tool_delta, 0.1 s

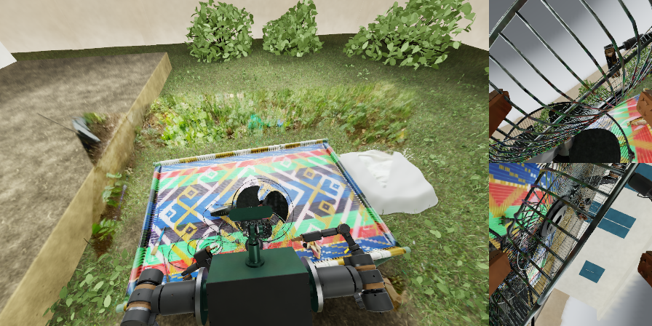R 258 1119 410, -97 24 -10, -18 -90 -39, 72. L -184 1172 357, 82 -50 26, 53 52 -67, 72. Camera 1442, -2 73 68, 100 3 0

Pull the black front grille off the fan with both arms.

R502499509517498503499 L493503498498502502500
